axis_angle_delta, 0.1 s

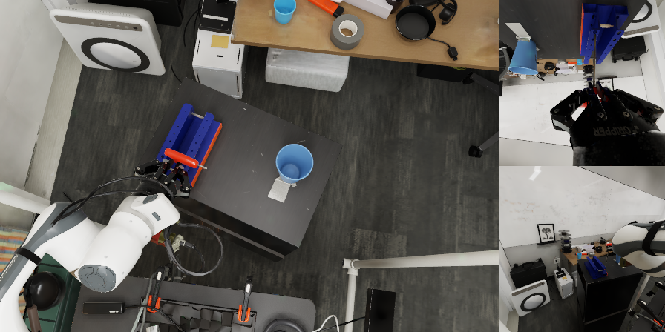R 474 118 216, 81 -18 -57, 23 97 2, 16. Camera 244 -86 1257, 23 4 -97, 16 -99 0

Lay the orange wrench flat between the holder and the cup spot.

position: -0.5 0.4 0.5; rotation: -0.95 -0.13 0.29 1.6; gripper: 0.0
